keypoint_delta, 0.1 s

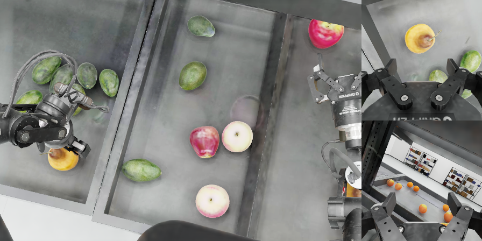R 334 937 436, -9 -10 99, 89 -45 3, 87. L -289 1165 293, -14 99 5, -87 -15 48, 87. Camera 1297, 0 96 29, 100 0 0

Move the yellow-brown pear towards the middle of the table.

L498507495497498499494500496
